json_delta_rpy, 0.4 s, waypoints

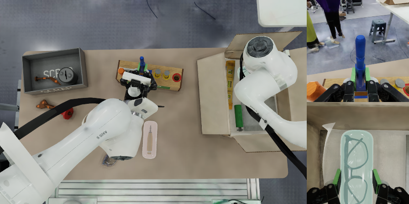R 682 -444 29, 1 -43 -90, -100 -4 0, 60. L 659 51 180, 92 -13 -37, -14 -99 0, 19. Camera 445 -2 904, 11 1 -99, 1 -100 -1

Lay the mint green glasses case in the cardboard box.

{"right": {"position": {"x": 0.3, "y": -0.5, "z": 0.1}, "rotation": {"roll": 0.0, "pitch": -0.1, "yaw": 0.4}, "grip": 0.85}, "left": {"position": {"x": -1.8, "y": 0.0, "z": -2.9}, "rotation": {"roll": -0.1, "pitch": 0.8, "yaw": -0.1}, "grip": 0.00}}
